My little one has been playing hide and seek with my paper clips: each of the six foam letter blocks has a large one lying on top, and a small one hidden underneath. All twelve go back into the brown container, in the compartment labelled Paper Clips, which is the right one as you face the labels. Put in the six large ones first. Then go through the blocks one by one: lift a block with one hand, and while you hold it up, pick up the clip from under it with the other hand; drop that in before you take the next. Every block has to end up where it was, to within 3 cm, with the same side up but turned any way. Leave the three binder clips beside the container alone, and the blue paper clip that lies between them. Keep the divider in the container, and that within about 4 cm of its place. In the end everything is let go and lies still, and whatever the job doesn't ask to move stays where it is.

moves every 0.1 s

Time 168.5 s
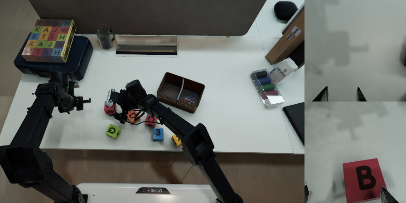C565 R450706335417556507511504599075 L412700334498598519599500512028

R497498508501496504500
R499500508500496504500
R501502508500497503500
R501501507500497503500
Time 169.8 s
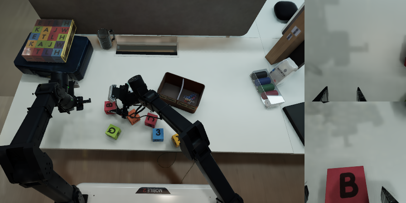C565 R449707341413549502504503600075 L412700334498598519599500512028

hold
hold
hold
R496505501
R491510502500499500500
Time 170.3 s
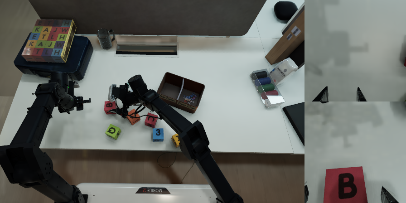C565 R449707342413548502504503600075 L412700334498598519599500512028

R490515500
R490514497
R491510498
R493506499
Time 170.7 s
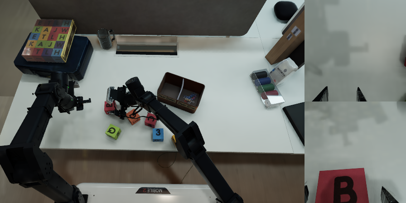C565 R446712341413549500502503600075 L412700334498598519599500512028

R495506500
R495506501
R494506501
R494505500
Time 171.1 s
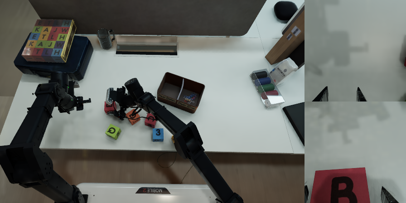C565 R445715341413549500502503600075 L412700334498598519599500512028

R495502500
R497499501
R498498502501501500463
R499498502501501500463
